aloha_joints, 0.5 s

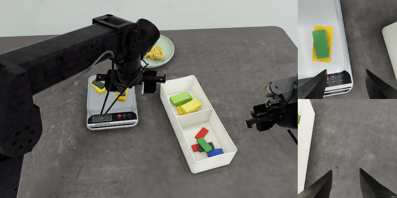R joints -2 57 30 -19 -10 -10, 291 -294 100, 67 12 -73, 18 -98 0, 36. L joints -38 122 109 -60 -9 -28, 396 27 97, 28 -4 -96, -15 -99 0, 50. Camera -73 29 609, 65 -6 -76, -10 -100 0
[-0.655, 2.122, 1.903, -1.045, -0.164, -0.490, 0.57, -0.039, 0.991, 0.530, -0.324, -0.167, -0.170, 0.41]

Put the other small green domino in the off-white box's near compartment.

[-0.575, 2.143, 1.951, -1.057, -0.215, -0.570, 0.56, -0.039, 0.991, 0.530, -0.324, -0.167, -0.170, 0.41]
